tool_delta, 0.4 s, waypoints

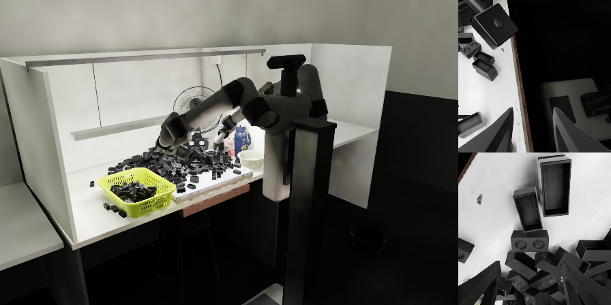R -55 695 1727, 1 99 11, -99 0 10, 57. L -143 602 1531, 75 58 33, 49 -15 -86, 36. Camera 753, 0 34 94, 100 0 0

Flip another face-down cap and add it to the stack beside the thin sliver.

R500499508500500500502 L502504502502504495500
